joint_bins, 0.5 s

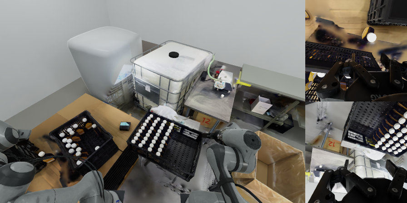R joints -3 -64 -7 -161 -2 126 -5, 349 -358 498, 50 2 -87, 1 100 2, 87. L joints -71 -36 126 -97 30 116 75, 292 897 295, 3 -1 -100, 47 88 0, 64. Camera -44 22 1228, 68 1 -73, 4 -100 3

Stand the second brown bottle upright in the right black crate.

128 128 128 128 128 128 128 254 122 114 129 144 141 121 129 187
